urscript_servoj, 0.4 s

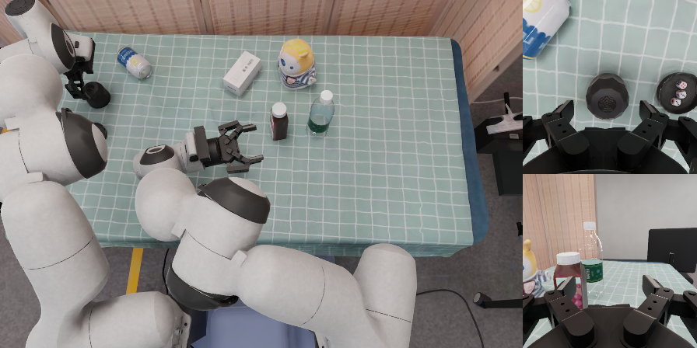R joints 71 54 -24 -97 -41 79 100, 448 -50 135, 15 -99 1, -99 -15 0, 85. L joints 10 47 8 -81 -8 127 68, 699 459 86, 1 -1 -100, -100 3 -1, 85. Camera 39 -48 1071, 32 -1 -95, -6 -100 -1
servoj([1.2382, 0.9506, -0.4230, -1.6916, -0.7094, 1.3749, 1.7455]) # right
rq_move(1) # right
servoj([0.1814, 0.8197, 0.1422, -1.4071, -0.1425, 2.2196, 1.1798]) # left
rq_move(0) # left

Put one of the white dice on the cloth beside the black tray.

servoj([1.2411, 0.9408, -0.4214, -1.7038, -0.7081, 1.3739, 1.7505]) # right
rq_move(0) # right
servoj([0.1815, 0.5493, 0.1634, -1.8315, -0.1279, 2.3675, 1.2276]) # left
